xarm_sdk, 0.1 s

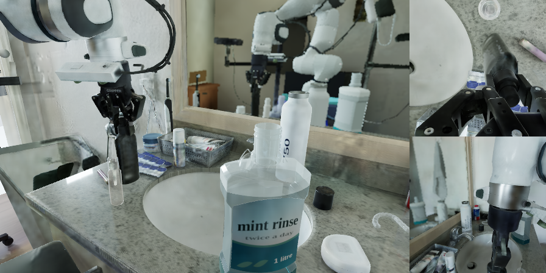R 376 237 164, 11 4 -99, -46 89 -2, 32. Camera 85 -356 363, 65 68 -33, 72 -69 0
arm.set_servo_cartesian([375.8, 237.1, 164.0, -179.0, 6.9, -152.7])
arm.set_gripper_position(314)

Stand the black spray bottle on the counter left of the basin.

arm.set_servo_cartesian([382.1, 245.4, 153.1, -180.1, 8.2, -153.3])
arm.set_gripper_position(0)
